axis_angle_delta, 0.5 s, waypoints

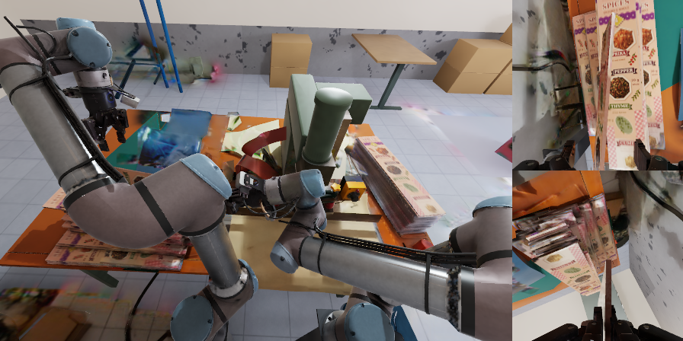R 292 197 362, 5 91 -42, -92 21 34, 8. L 408 529 483, -30 1 -95, 94 -17 -30, 65. Camera -87 72 920, 68 1 -73, 4 -100 2

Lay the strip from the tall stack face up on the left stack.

right position: -0.1 0.1 -0.1; rotation: -0.36 -0.09 0.93 0.3; gripper: 0.0
left position: 0.2 -2.1 0.3; rotation: 0.63 0.39 -0.67 4.8; gripper: 7.0
